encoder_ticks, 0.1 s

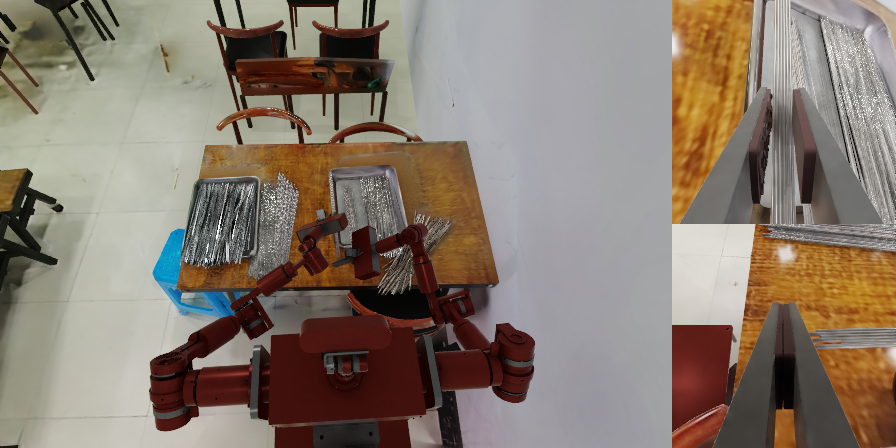R joints 139 -95 -102 -70 51 98 -60, 411 -9 100, 4 73 -68, 100 -1 5, 0. L joints -124 -110 148 -76 13 71 -76, 594 -6 123, 71 -30 -64, 1 -90 44, 11. Camera -113 23 1287, 50 -3 -87, -6 -100 0
3635,962,891,1247,2626,3164,1363,0,632,797,3730,1181,2191,2861,1180,11

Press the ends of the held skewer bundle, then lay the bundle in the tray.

3639,969,875,1241,2634,3153,1379,0,633,797,3728,1180,2188,2862,1180,0
